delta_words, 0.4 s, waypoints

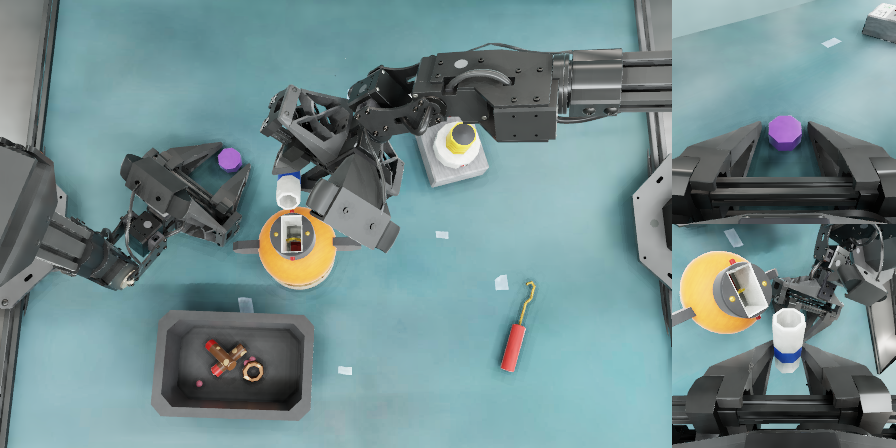R -37 617 183, -60 79 -14, -78 -53 34, 23. L -134 770 247, 57 33 75, 80 0 -60, 45. Camera 781, 2 98 20, 100 -2 0

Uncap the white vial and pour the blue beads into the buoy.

R right 0 tipaway 4 close 23 L right 0 tipaway 0 open 3
